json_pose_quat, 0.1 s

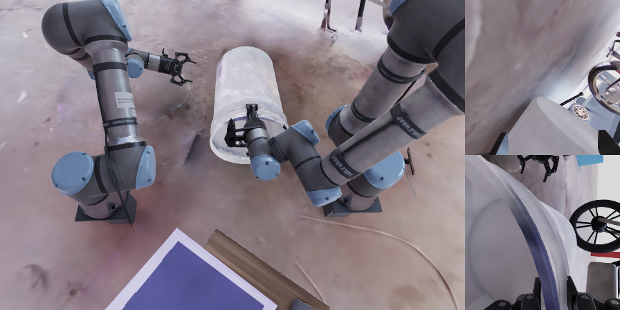R 272 -75 309, 92 6 -39, 39 0 92, 26. L 658 153 94, 0 -94 -35, 64 -27 72, 87. Camera -310 15 1104, 45 -3 -89, -3 -100 1
{"right": {"position": [0.272, -0.075, 0.309], "rotation": [0.371, 0.577, 0.602, 0.408], "gripper": 0.026}, "left": {"position": [0.658, 0.153, 0.094], "rotation": [0.537, 0.772, 0.277, -0.195], "gripper": 0.087}}

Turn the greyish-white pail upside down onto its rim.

{"right": {"position": [0.263, -0.076, 0.295], "rotation": [0.378, 0.573, 0.598, 0.414], "gripper": 0.025}, "left": {"position": [0.658, 0.134, 0.084], "rotation": [0.537, 0.772, 0.278, -0.199]}}
